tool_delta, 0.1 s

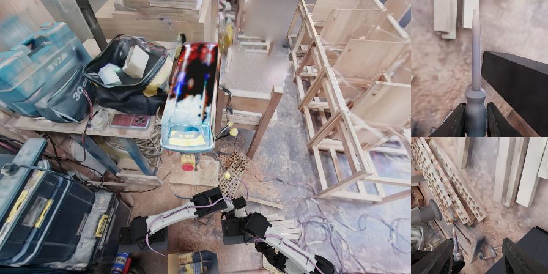R 295 1234 133, -22 65 72, 8 75 -65, 42. L 163 1247 196, 22 94 -27, 19 -31 -93, 17. Camera 1403, 0 83 55, 100 0 0

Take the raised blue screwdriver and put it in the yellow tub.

R479466517517492488501 L525500500487502491483
